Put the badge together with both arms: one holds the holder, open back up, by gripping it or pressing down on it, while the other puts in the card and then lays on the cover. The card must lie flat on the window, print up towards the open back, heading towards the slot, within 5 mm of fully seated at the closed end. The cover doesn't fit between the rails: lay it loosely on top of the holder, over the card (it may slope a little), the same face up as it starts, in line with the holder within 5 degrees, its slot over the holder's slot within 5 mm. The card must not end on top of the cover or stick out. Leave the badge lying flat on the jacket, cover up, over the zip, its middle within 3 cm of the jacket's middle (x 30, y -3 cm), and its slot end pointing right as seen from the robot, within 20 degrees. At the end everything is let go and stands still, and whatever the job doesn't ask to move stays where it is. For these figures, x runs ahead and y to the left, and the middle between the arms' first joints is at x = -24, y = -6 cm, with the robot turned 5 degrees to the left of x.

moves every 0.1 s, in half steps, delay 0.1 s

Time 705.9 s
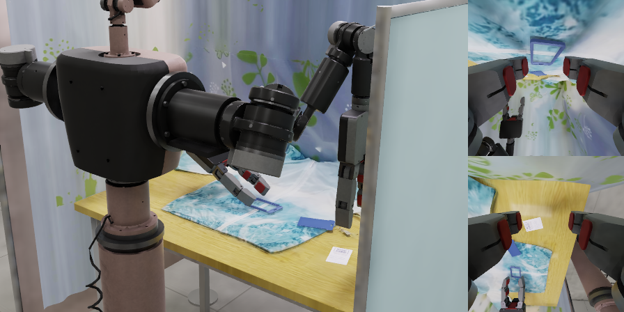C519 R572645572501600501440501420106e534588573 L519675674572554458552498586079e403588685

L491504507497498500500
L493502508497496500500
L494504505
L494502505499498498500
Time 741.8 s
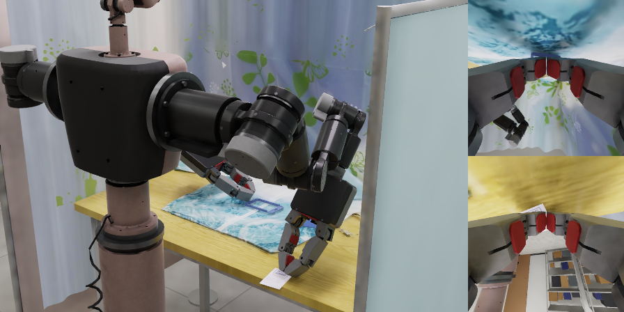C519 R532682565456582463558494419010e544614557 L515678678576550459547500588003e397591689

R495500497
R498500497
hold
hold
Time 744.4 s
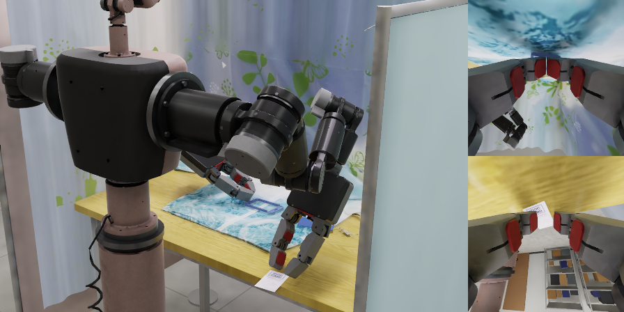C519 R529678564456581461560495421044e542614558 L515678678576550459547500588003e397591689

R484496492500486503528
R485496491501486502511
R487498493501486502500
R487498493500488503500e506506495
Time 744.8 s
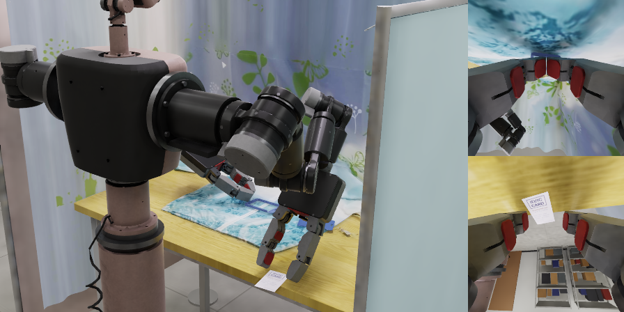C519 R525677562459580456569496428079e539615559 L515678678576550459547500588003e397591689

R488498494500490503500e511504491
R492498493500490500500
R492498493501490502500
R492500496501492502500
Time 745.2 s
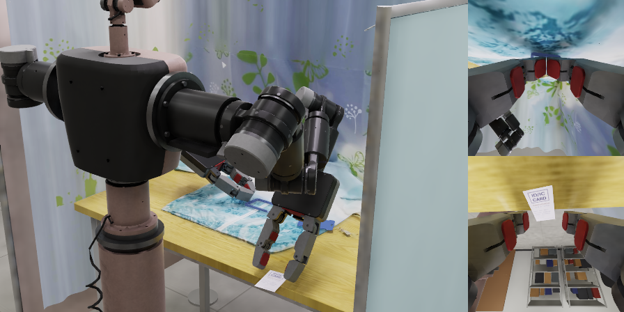C519 R523677561461580453575497434077e539616559 L515678678576550459547500588003e397591689

R493500498500494500500
R492498496498494501500e518500493
R493498495500494503500e524500489
R499498493
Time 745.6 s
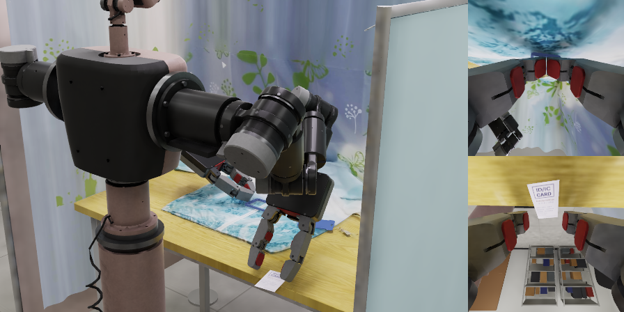C519 R521676560463579451578499438078e539616558 L515678678576550459547500588003e397591689

R496500495500496500500
R493500498500494500500
R495498497e519496495
R495498497500496500500e527494492
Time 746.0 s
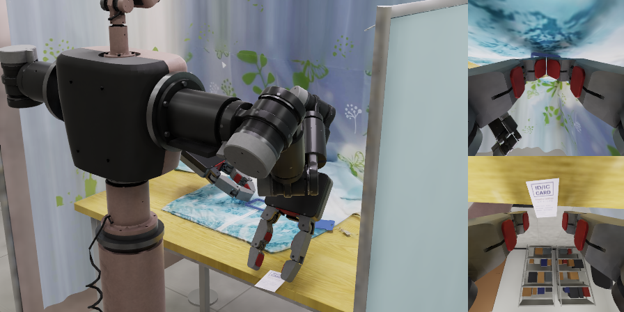C519 R520676559464579451580499440077e540616558 L515678678576550459547500588003e397591689

R499500496500494500500
R498500497
R495498497498496501500
R495498497e518492496
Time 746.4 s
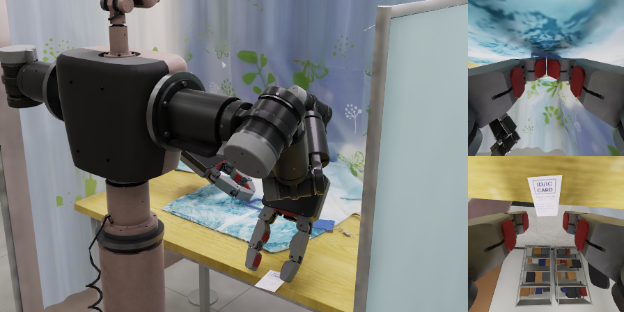C519 R520676559465579449582499442079e543616557 L515678678576550459547500588003e397591689

R495498497500496500500e525492493
R499500496500496500500
R496500495498494501500
R498498497
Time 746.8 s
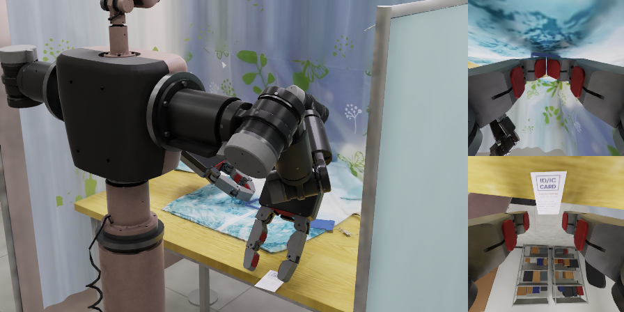C519 R519676558466579448584499445078e546615556 L515678678576550459547500588003e397591689

Re516494495
Re515496493
hold
hold
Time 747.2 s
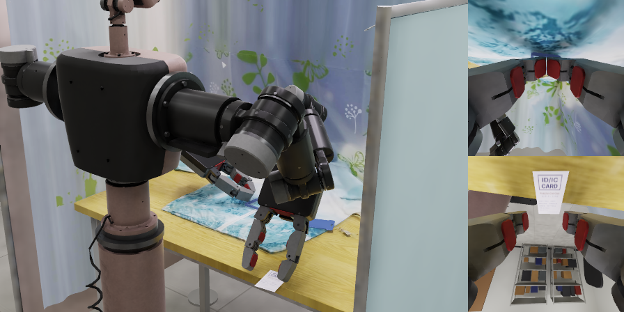C519 R519676558467578447585500447078e547614556 L515678678576550459547500588003e397591689

hold
hold
hold
hold
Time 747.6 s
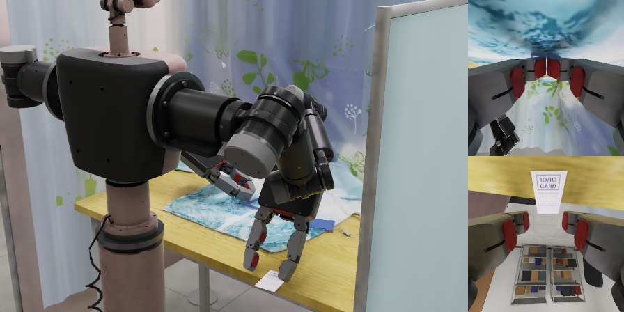C519 R518676558467578447585500447078e547614556 L515678678576550459547500588003e397591689

hold
hold
hold
hold
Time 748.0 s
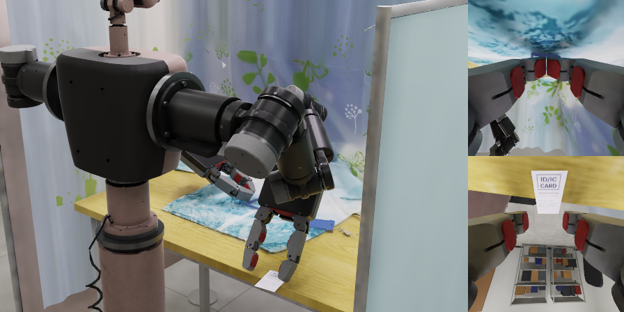C519 R518676558467578447585500447077e547614556 L515678678576550459547500588003e397591689

hold
hold
hold
hold
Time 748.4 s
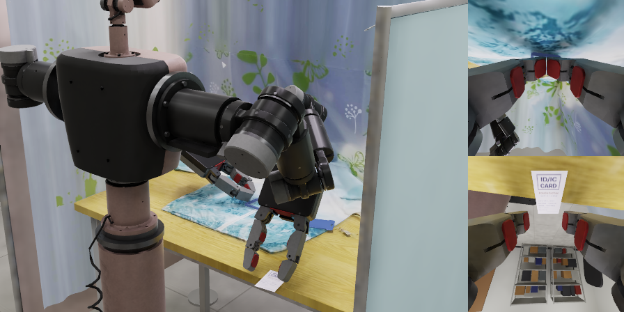C519 R518676558467578447585500447078e547614556 L515678678576550459547500588003e397591689

hold
hold
hold
hold
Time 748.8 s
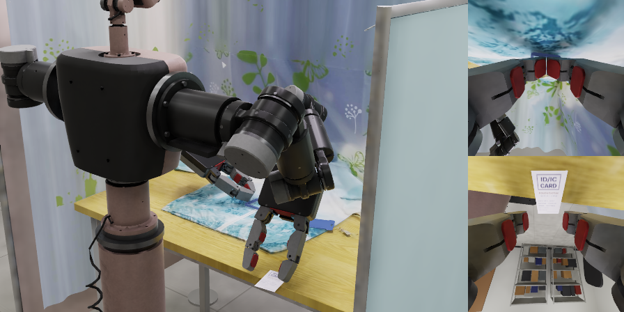C519 R518676558467578447585500447078e547614556 L515678678576550459547500588003e397591689

hold
hold
hold
hold
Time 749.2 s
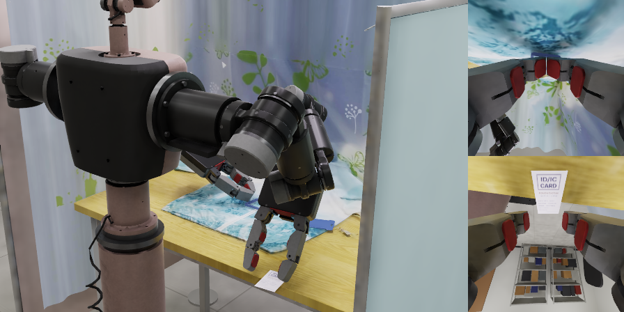C519 R518676558467578447585500447078e547614556 L515678678576550459547500588003e397591689

hold
hold
hold
hold
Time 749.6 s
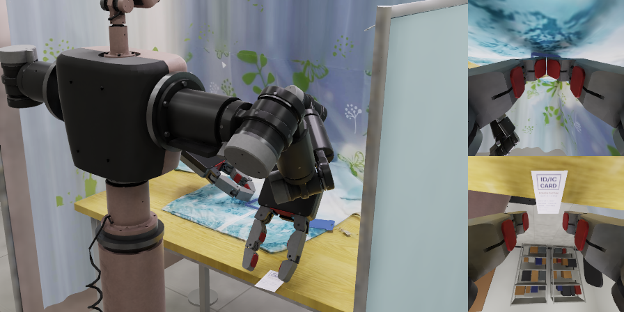C519 R518676558467578447585500447078e547614556 L515678678576550459547500588003e397591689

hold
hold
hold
hold
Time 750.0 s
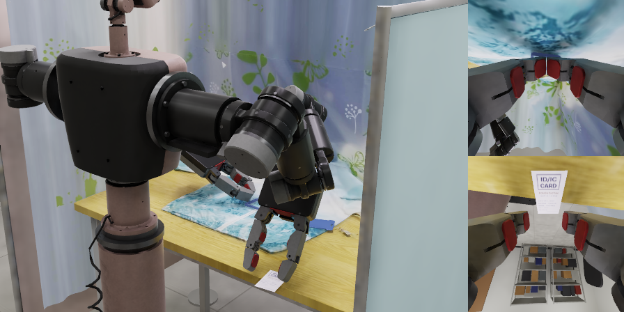C519 R518676558467578447585500447079e547614556 L515678678576550459547500588003e397591689

hold
hold
hold
hold
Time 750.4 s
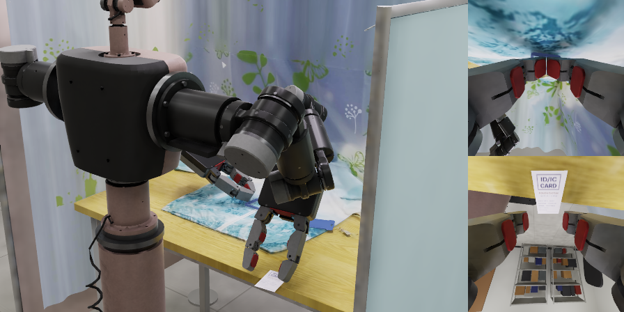C519 R518676558467578447585500447078e547614556 L515678678576550459547500588003e397591689

hold
hold
hold
hold
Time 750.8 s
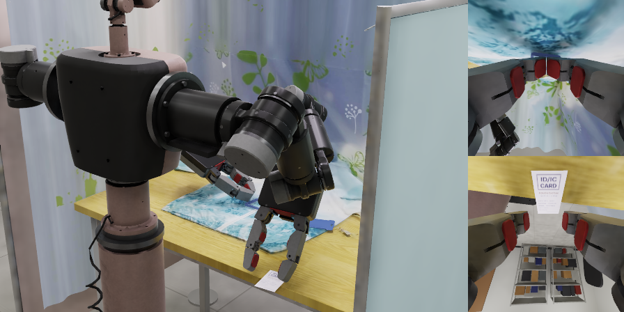C519 R518676558467578447585500447078e547614556 L515678678576550459547500588003e397591689

hold
hold
hold
hold
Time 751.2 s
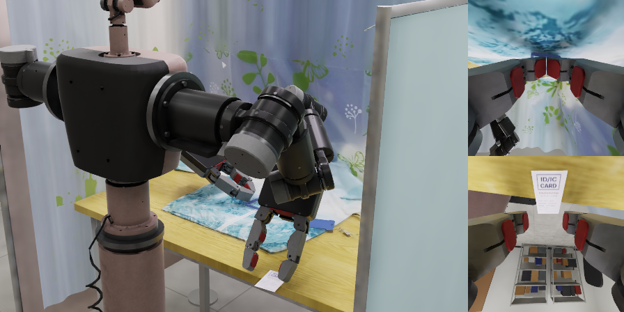C519 R518676558467578447585500447077e547614556 L515678678576550459547500588003e397591689

hold
hold
hold
hold
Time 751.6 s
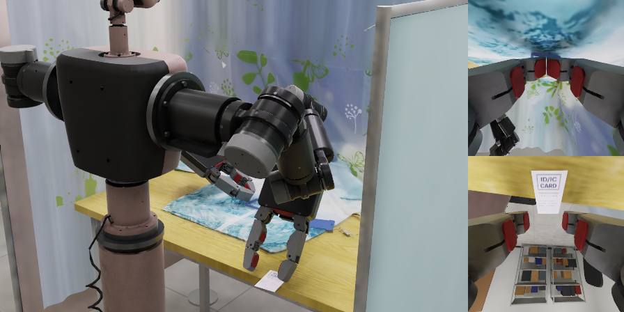C519 R518676558467578447585500447078e547614556 L515678678576550459547500588003e397591689

hold
hold
hold
hold
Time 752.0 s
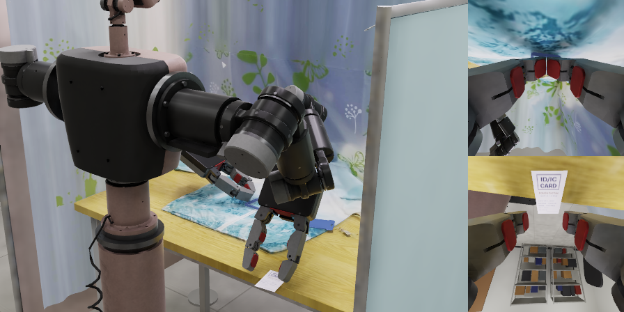C519 R518676558467578447585500447078e547614556 L515678678576550459547500588003e397591689

hold
R500506497500500500493
R499510496500500500492
R499510496
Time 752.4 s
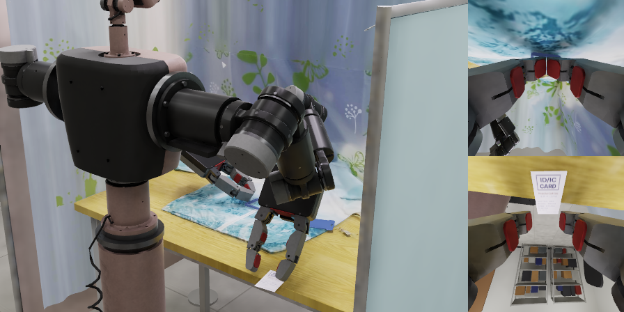C519 R518676558467578447584499446072e548614556 L515678678576550459547500588003e397591689

R499510496e518500488
R499510496e523496487
R502508493
R502506496
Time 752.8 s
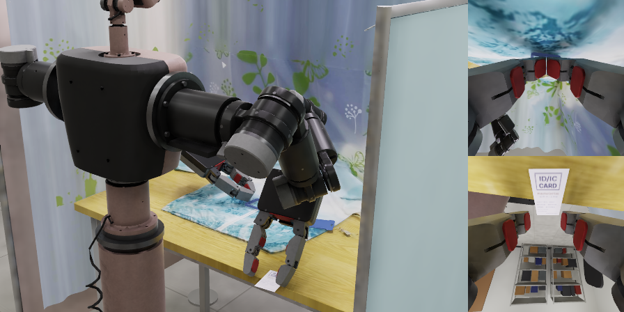C519 R518679557467578447585500447070e550614554 L515678678576550459547500588003e397591689

R500506497
R500506497
R500506497
R500506497e514498492
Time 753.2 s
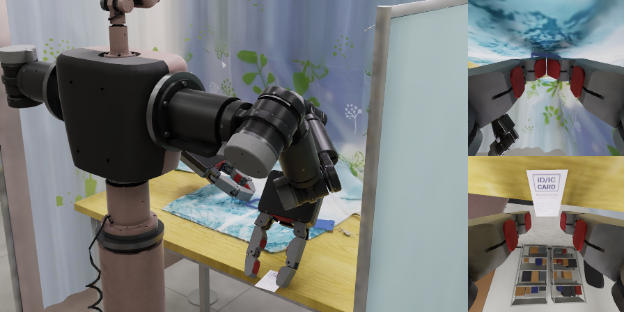C519 R518679556467578447584499446069e550615554 L515678678576550459547500588003e397591689

R499504498e514496492
R502504496
R500504497
R499504498
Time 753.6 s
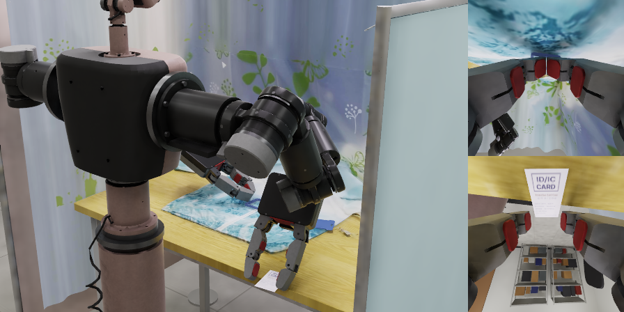C519 R518681556467578447584499446072e552614553 L515678678576550459547500588003e397591689

R499504498
R500504497
R500506497
R500506497
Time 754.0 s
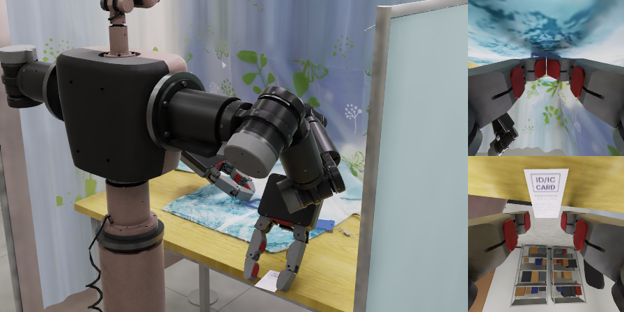C519 R518682555467578447584499446069e552615552 L515678678576550459547500588003e397591689

R500504497
hold
hold
hold
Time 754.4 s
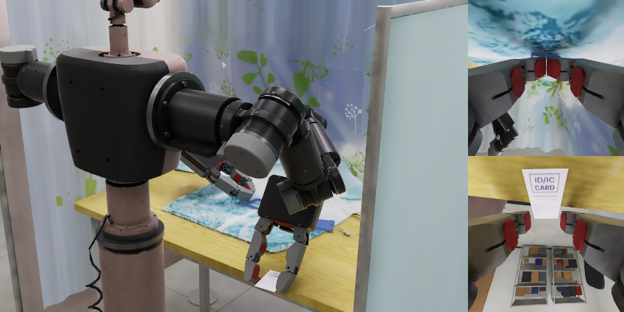C519 R518682555467578447584499446069e552615552 L515678678576550459547500588003e397591689

hold
hold
hold
hold
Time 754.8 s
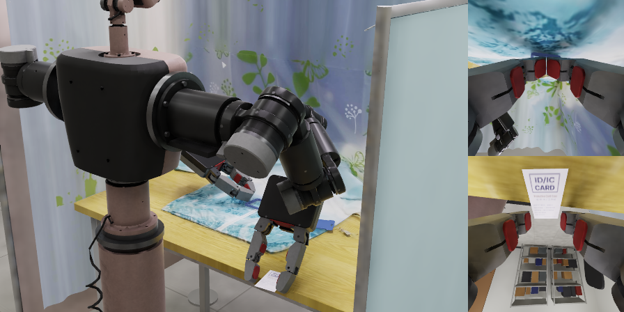C519 R518682555467578447584499446070e552615552 L515678678576550459547500588003e397591689

hold
hold
hold
hold
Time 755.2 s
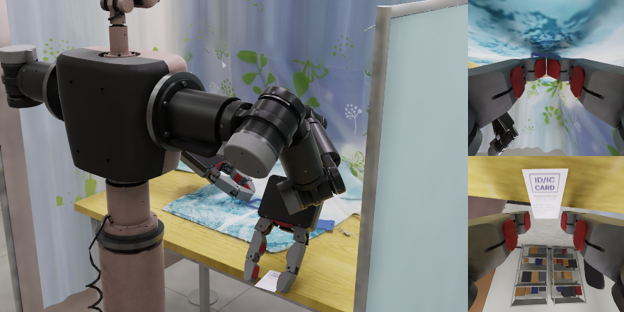C519 R518682555467578447584499446069e552615552 L515678678576550459547500588003e397591689

hold
hold
hold
hold
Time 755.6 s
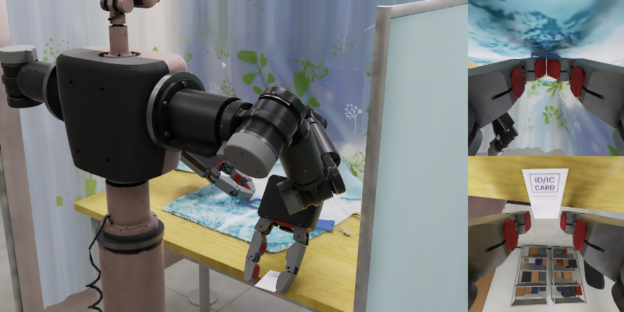C519 R518682555467578447584499446069e552615552 L515678678576550459547500588003e397591689

hold
hold
hold
hold
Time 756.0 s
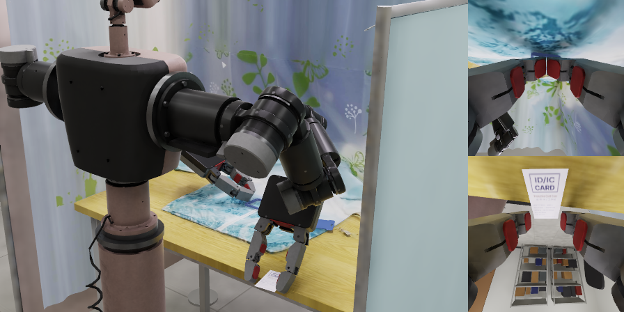C519 R518682555467578447584499446070e552615552 L515678678576550459547500588003e397591689

hold
hold
hold
hold
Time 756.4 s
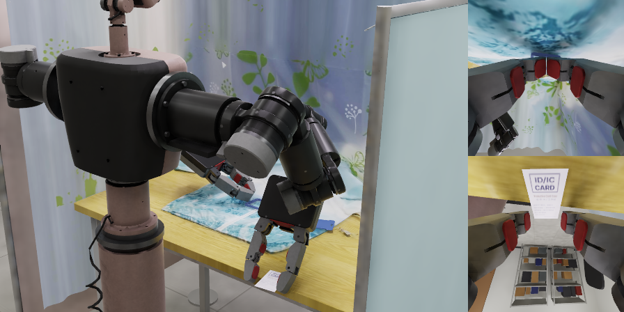C519 R518682555467578447584499446069e552615552 L515678678576550459547500588003e397591689

hold
hold
hold
hold
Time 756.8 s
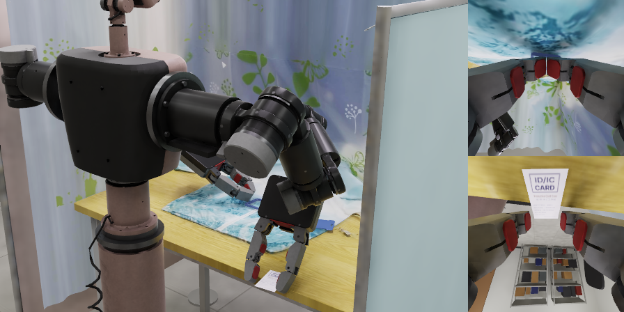C519 R518682555467578447584499446069e552615552 L515678678576550459547500588003e397591689

hold
hold
hold
hold
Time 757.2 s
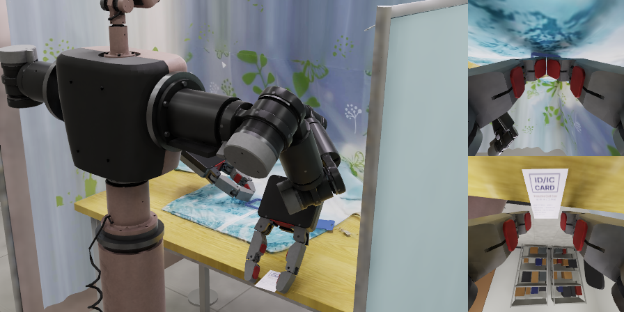C519 R518682555467578447584499446070e552615552 L515678678576550459547500588003e397591689

hold
hold
hold
hold
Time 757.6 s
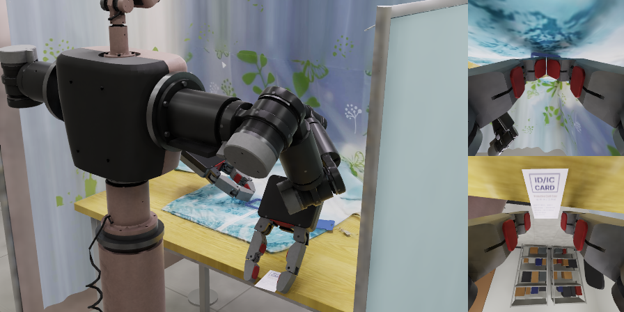C519 R518682555467578447584499446070e552615552 L515678678576550459547500588003e397591689

hold
hold
hold
hold
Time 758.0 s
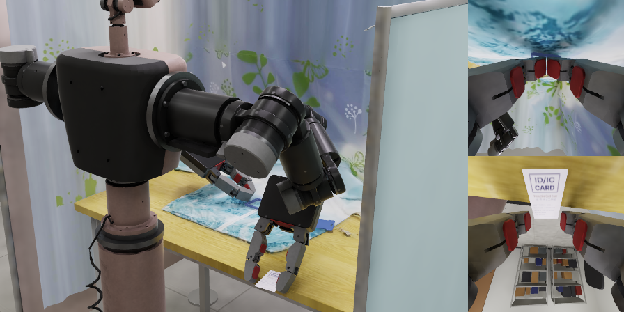C519 R518682555467578447584499446069e552615552 L515678678576550459547500588003e397591689

hold
hold
hold
hold
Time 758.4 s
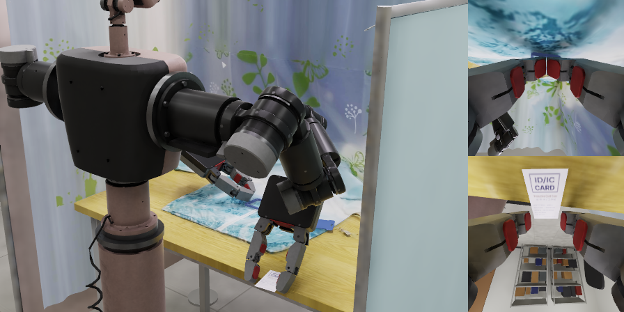C519 R518682555467578447584499446070e552615552 L515678678576550459547500588003e397591689

hold
hold
hold
hold
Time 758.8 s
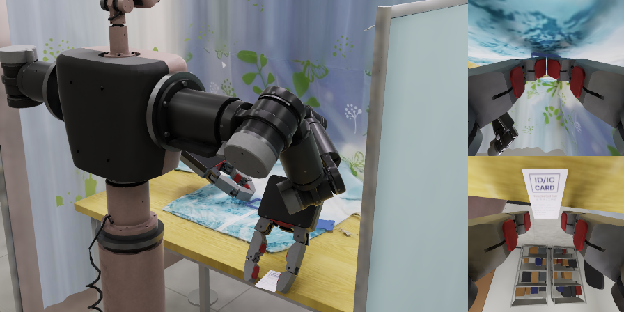C519 R518682555467578447584499446070e552615552 L515678678576550459547500588003e397591689

hold
hold
hold
hold
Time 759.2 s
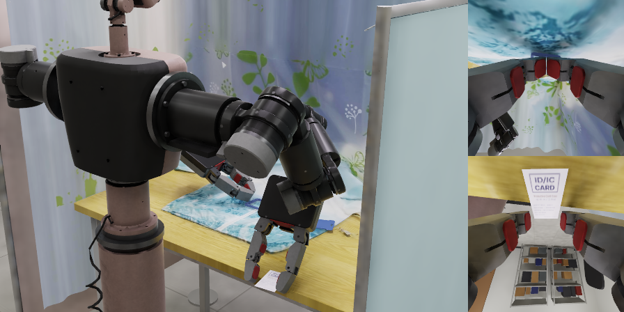C519 R518682555467578447584499446069e552615552 L515678678576550459547500588003e397591689

hold
hold
hold
hold
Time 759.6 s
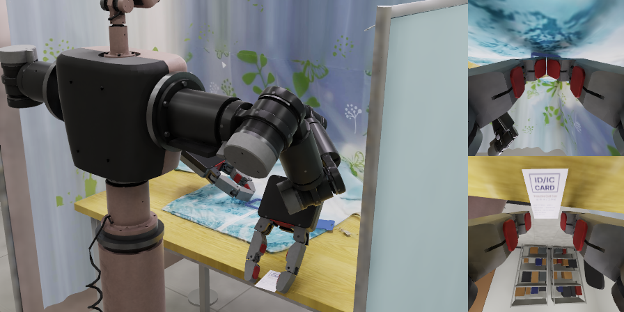C519 R518682555467578447584499446070e552615552 L515678678576550459547500588003e397591689

hold
hold
hold
hold
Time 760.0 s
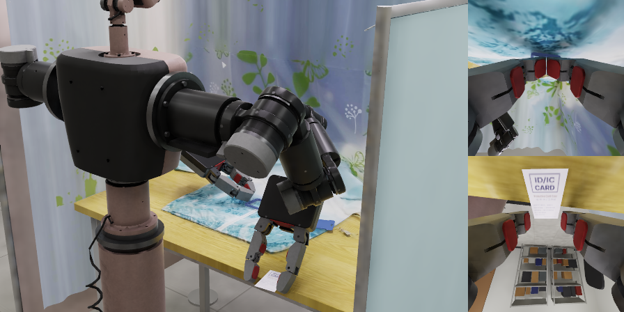C519 R518682555467578447584499446070e552615552 L515678678576550459547500588003e397591689

hold
hold
hold
hold
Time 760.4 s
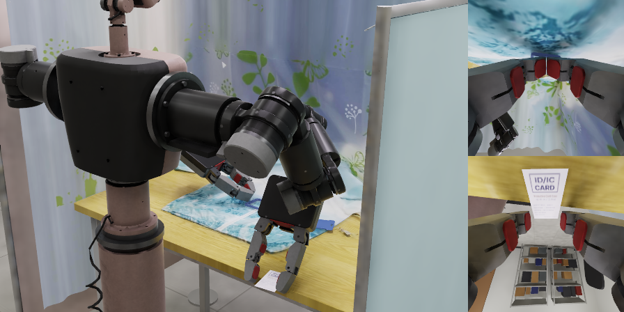C519 R518682555467578447584499446069e552615552 L515678678576550459547500588003e397591689

hold
R498500501500500500483
R498500501500500500484
hold
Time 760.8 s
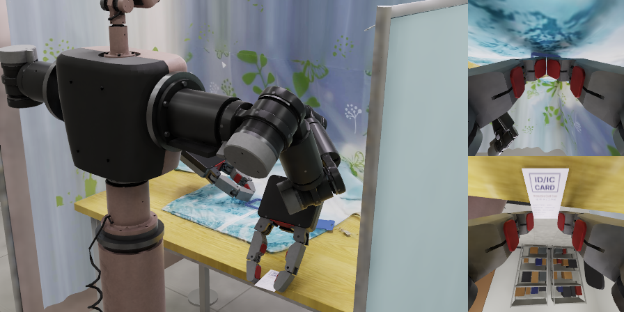C519 R518682555467578447584499446054e552615552 L515678678576550459547500588003e397591689

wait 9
R500496500
R500490500
R500484500
R501480502
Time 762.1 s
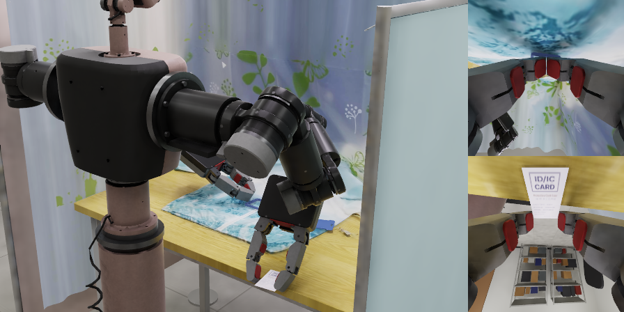C519 R518681555467578447585499447053e552615552 L515678678576550459547500588003e397591689

R507468512
R512458521
R514450527e514452524
R514444530e516444526
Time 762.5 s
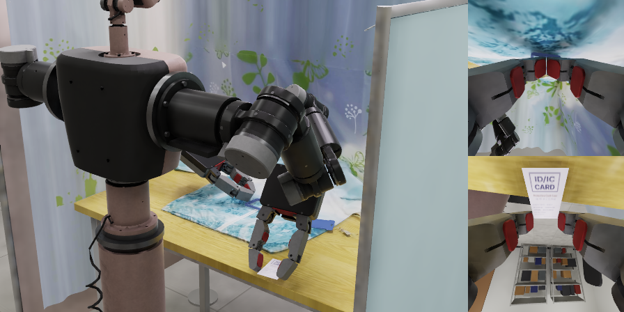C519 R520674558467578447585499447053e553610555 L515678678576550459547500588003e397591689

R509466518
R502492506
hold
hold
